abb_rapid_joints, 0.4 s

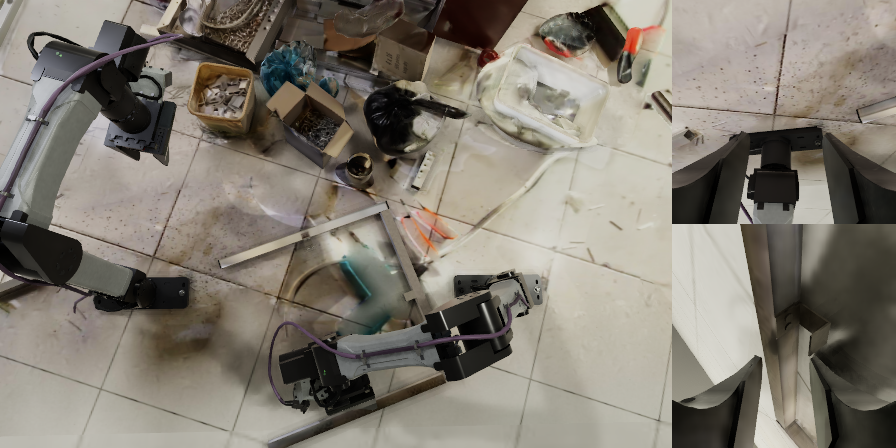R joints 107 127 85 -50 -48 -2, -226 -93 25, -71 -25 -66, 63 20 -75, 35. L joints -15 98 94 -85 0 -4, 261 330 180, 1 0 -100, -19 -98 0, 53. Camera -1 4 923, 17 -4 -99, -1 -100 4
T_ROB_R: MoveAbsJ [106.9,127.3,85.5,-50.5,-48.3,-2.1], vmax, fine, tool0;
T_ROB_R: g_MoveTo 34.9;
T_ROB_L: MoveAbsJ [-14.7,97.9,93.8,-85.5,-0.1,-3.8], vmax, fine, tool0;
T_ROB_L: g_MoveTo 52.6;

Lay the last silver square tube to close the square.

T_ROB_R: MoveAbsJ [106.9,126.3,87.8,-54.5,-46.0,-3.9], vmax, fine, tool0;
T_ROB_R: g_MoveTo 35.4;
T_ROB_L: g_MoveTo 53.6;
